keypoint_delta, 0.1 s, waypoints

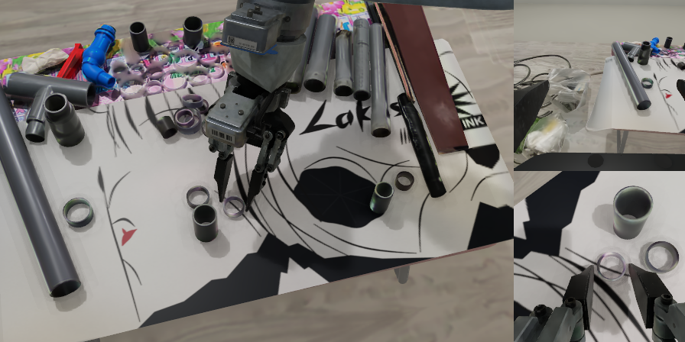R -24 688 341, -19 84 -51, -92 3 39, 32. L -247 489 64, -29 30 91, 95 -2 31, 101. Camera 705, 0 88 48, 100 0 0

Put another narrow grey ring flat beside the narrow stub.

R500491505497500501505500498
